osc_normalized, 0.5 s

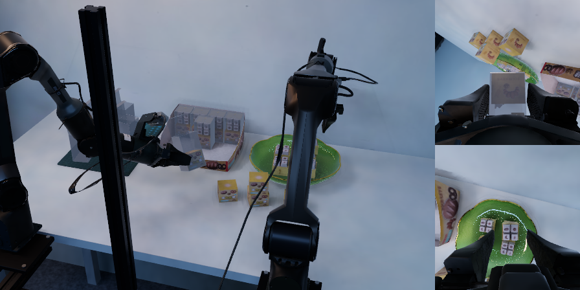R 522 -278 113, 31 6 -95, 22 -97 1, 61. L 256 4 126, 49 -76 -43, 60 65 -47, 47. Camera -732 -358 803, 82 23 -52, 26 -96 0

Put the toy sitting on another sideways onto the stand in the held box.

[0.000, -0.001, -0.003, 0.000, 0.000, 0.000, -0.25, -0.003, -0.001, -0.001, 0.000, 0.000, 0.000, 0.27]
